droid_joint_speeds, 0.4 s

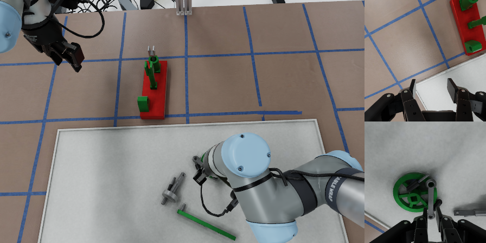R joints 113 -83 135 -157 -87 -202, 364 -52 64, 19 17 -97, -71 70 -2, 18. L joints -84 -104 -90 -76 91 30, 599 304 237, 0 0 -100, -42 -91 0, 57. Camera 176 -4 792, 41 2 -91, -2 -100 -4

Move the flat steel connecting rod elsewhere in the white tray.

[0.00, 0.06, 0.00, -0.06, 0.00, 0.00, 0.79, 0.00, 0.00, 0.00, 0.00, 0.00, 0.00, 0.35]
